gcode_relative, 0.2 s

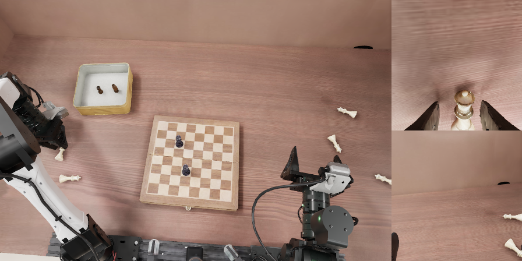R 245 -281 188, 99 -12 -4, -12 -99 -7, 96. L 287 454 19, -26 -23 -94, 3 -97 23, 36. Camera 2 -6 809, 42 3 -90, 7 -100 0

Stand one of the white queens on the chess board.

T2 G91 G1 X0.0 Y0.3 Z0.1 A0.1 B-0.1 C0.0 S8.5
